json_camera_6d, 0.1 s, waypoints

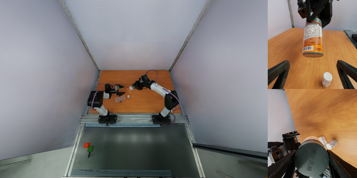R 7 -30 924, -74 14 66, 61 57 56, 50. L -123 10 940, 97 -13 19, 21 84 -51, 82. Camera 967, 0 -50 -86
{"right": {"position": [0.007, -0.030, 0.924], "rotation": [0.295, -0.812, 0.504, 0.607, 0.566, 0.558], "gripper": 0.050}, "left": {"position": [-0.123, 0.010, 0.940], "rotation": [0.090, -0.531, -0.843, 0.208, 0.838, -0.505], "gripper": 0.082}}

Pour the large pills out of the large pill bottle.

{"right": {"position": [0.008, -0.029, 0.923], "rotation": [0.291, -0.816, 0.499, 0.606, 0.561, 0.564], "gripper": 0.008}, "left": {"position": [-0.103, 0.001, 0.945], "rotation": [0.089, -0.530, -0.843, 0.209, 0.837, -0.505], "gripper": 0.081}}
